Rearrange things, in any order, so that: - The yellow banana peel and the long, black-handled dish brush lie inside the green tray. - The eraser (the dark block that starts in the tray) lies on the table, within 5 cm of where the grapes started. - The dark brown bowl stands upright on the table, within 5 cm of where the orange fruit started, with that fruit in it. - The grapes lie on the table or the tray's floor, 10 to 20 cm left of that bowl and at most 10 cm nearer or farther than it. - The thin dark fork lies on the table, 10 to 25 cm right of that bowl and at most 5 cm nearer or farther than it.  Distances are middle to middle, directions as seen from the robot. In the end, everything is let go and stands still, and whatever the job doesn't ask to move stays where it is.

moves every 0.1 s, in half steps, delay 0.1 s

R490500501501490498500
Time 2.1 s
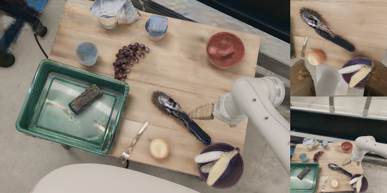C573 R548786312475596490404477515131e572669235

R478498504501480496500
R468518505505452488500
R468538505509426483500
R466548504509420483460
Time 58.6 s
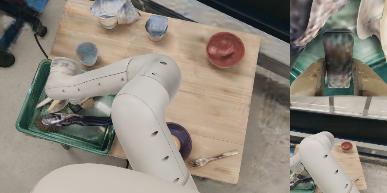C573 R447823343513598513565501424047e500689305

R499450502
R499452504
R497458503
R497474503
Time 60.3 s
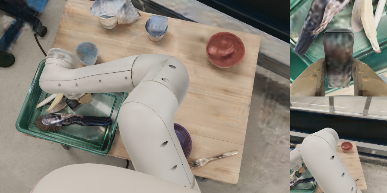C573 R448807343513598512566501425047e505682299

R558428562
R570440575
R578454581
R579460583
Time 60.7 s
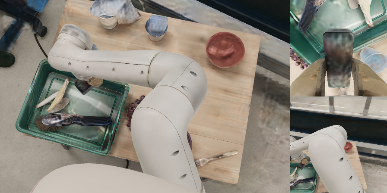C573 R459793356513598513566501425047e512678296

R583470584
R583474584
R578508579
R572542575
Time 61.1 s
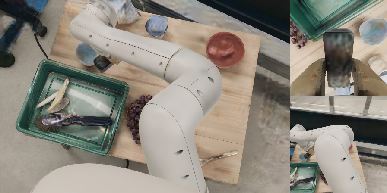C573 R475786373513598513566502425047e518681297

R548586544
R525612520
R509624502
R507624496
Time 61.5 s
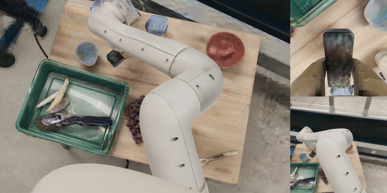C573 R483803382512598514565503424047e518690304

R505604494
R505586494
R504552499
R503528497
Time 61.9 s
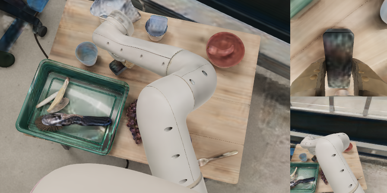C573 R483821381512598513565502424047e517699309

R502514499
R502512499
R502508499499500498521
R502506499499500498521
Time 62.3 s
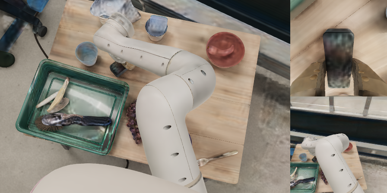C573 R484824381513598513565502424049e516701310

R500504500500498500517
hold
hold
hold
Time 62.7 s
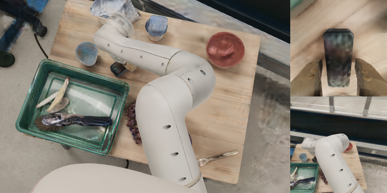C573 R484824381513598513566501424067e516700309

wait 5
R500478500
R500454500
R503416497
R506394492
R514380485
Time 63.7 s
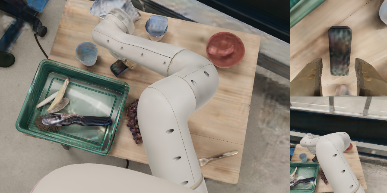C573 R485813381513598512566501425067e518695306

R520380477
R528386473502502499540
R529394471500502500540
R522420475500500500540
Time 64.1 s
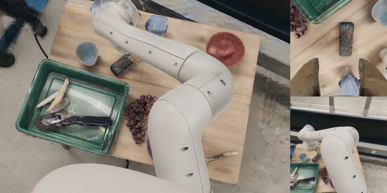C573 R489790376513598513565501424091e524683297

R516442483502500501530
R505470488500500500517
R503488495500500500506
hold
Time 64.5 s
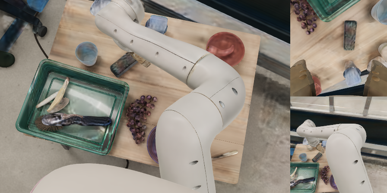C573 R492780373513598513565501424129e527677291

hold
hold
hold
hold
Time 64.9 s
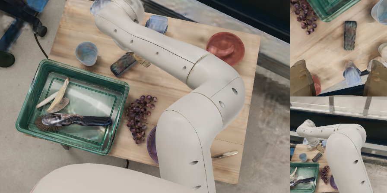C573 R492780373513598513565501424129e527677291

hold
hold
hold
hold
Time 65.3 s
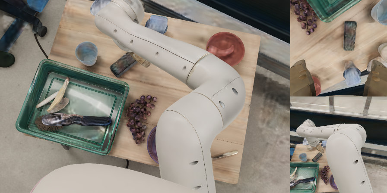C573 R492780373513598513565501424129e527677291

hold
hold
hold
hold
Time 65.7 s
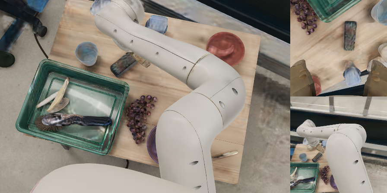C573 R492780373513598513565501424129e527677291

done
